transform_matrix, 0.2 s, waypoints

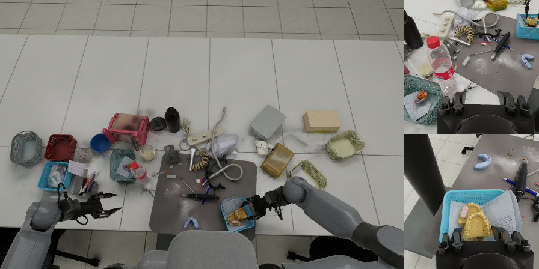R 267 -205 68, -18 55 -82, 95 31 0, 55. L 279 340 189, 33 -62 -71, -89 -46 0, 59. Camera 73 -24 1303, 43 1 -90, 3 -100 0
right matrix: -0.255 0.950 -0.180 0.267 0.776 0.313 0.548 -0.205 0.577 0.000 -0.817 0.068; gripper: 0.055
left matrix: 0.331 -0.886 0.326 0.279 -0.629 -0.464 -0.624 0.340 0.704 0.001 -0.710 0.189; gripper: 0.059

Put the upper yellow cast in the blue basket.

right matrix: -0.256 0.950 -0.181 0.266 0.780 0.314 0.541 -0.206 0.571 -0.003 -0.821 0.063; gripper: 0.070
left matrix: 0.330 -0.885 0.327 0.279 -0.629 -0.465 -0.623 0.340 0.704 0.000 -0.710 0.189; gripper: 0.060
